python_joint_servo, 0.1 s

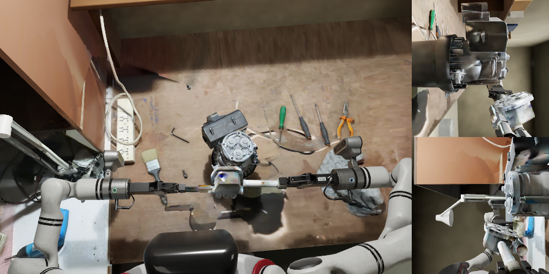R joints 15 65 -107 -45 -16 -118 160, 237 -240 279, 3 100 4, 3 4 -100, 27. L joints -15 -91 93 90 49 80 -187, 250 29 251, -6 -100 -5, -3 -5 100, 22. Camera 63 -39 1130, 35 -1 -94, -8 -100 -2
right.servo_j([0.253, 1.134, -1.861, -0.779, -0.286, -2.054, 2.789])
right.gripper.move(0.027)
left.servo_j([-0.263, -1.596, 1.622, 1.570, 0.858, 1.402, -3.272])
left.gripper.move(0.022)

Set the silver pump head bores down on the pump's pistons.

right.servo_j([0.247, 1.085, -1.876, -0.807, -0.211, -2.012, 2.969])
right.gripper.move(0.000)
left.servo_j([-0.286, -1.554, 1.630, 1.615, 0.821, 1.330, -3.464])
left.gripper.move(0.000)
